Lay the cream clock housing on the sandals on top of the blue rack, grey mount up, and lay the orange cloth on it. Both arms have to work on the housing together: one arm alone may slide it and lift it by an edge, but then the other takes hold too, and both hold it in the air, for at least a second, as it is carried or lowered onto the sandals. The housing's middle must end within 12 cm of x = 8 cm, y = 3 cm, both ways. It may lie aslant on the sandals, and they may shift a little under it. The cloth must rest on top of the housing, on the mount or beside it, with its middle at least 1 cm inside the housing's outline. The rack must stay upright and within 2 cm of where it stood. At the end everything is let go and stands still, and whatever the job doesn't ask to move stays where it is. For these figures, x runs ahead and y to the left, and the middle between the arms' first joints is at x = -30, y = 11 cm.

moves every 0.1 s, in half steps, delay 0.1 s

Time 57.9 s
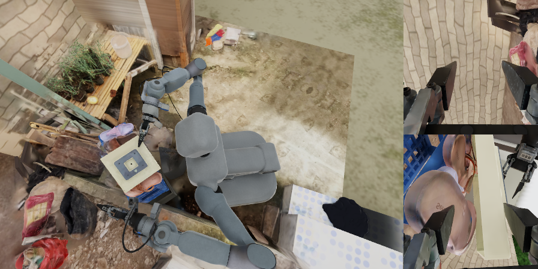C570 R423724313476523406526408471054e492744449 L393711246406509534508600497049e551696195

R492486504
R492486504
R493480528494508504500
R498476552494512506500
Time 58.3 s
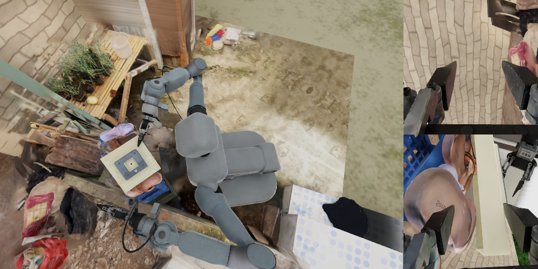C570 R422723314474521406526408472054e496745448 L393711246406509534508600497049e551696195

R497470578494518506500
R496466592494522508500
R490468590482526487506
R489474582471526465506
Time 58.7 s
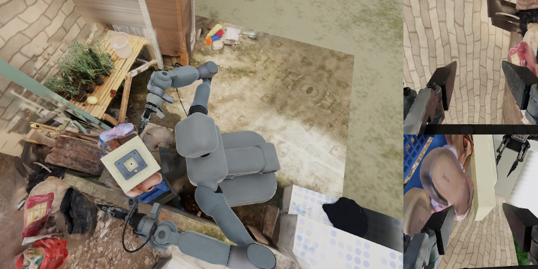C570 R422717331461515409521405476056e514749446 L393711246406509534508600497049e551696195

R481488583468526459510
R474496589468526461507e573524469
R458510598468530459510e563522470
R448516608468532461507
